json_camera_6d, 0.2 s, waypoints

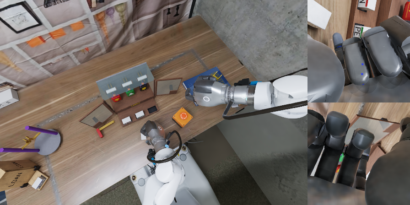R 179 -58 574, 1 -48 88, 100 1 0, 51, tips -55 -129 241, -53 -193 241, -11 -127 172, 11 -127 167, 23 -134 139. L -43 163 715, -71 30 64, -10 -94 32, 60, tips -80 131 221, -80 204 221, -32 148 128, -13 151 125, 2 166 111. Camera 776, 0 -33 -94
{"right": {"position": [0.179, -0.058, 0.574], "rotation": [0.013, -0.878, -0.478, 1.000, 0.014, 0.001], "gripper": 0.051, "thumb": [-0.055, -0.129, 0.241], "index": [-0.053, -0.193, 0.241], "middle": [-0.011, -0.127, 0.172], "ring": [0.011, -0.127, 0.167], "little": [0.023, -0.134, 0.139]}, "left": {"position": [-0.043, 0.163, 0.715], "rotation": [-0.694, -0.163, -0.702, -0.103, -0.941, 0.321], "gripper": 0.060, "thumb": [-0.080, 0.131, 0.221], "index": [-0.080, 0.204, 0.221], "middle": [-0.032, 0.148, 0.128], "ring": [-0.013, 0.151, 0.125], "little": [0.002, 0.166, 0.111]}}

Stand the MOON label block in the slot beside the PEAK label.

{"right": {"position": [0.179, -0.058, 0.574], "rotation": [0.014, -0.878, -0.478, 1.000, 0.015, 0.001], "gripper": 0.053, "thumb": [-0.055, -0.129, 0.241], "index": [-0.052, -0.192, 0.241], "middle": [-0.011, -0.127, 0.172], "ring": [0.011, -0.127, 0.167], "little": [0.023, -0.134, 0.139]}, "left": {"position": [-0.052, 0.171, 0.726], "rotation": [-0.697, -0.165, -0.698, -0.108, -0.938, 0.329], "gripper": 0.062, "thumb": [-0.080, 0.131, 0.221], "index": [-0.080, 0.203, 0.221], "middle": [-0.032, 0.148, 0.128], "ring": [-0.013, 0.151, 0.125], "little": [0.002, 0.166, 0.111]}}
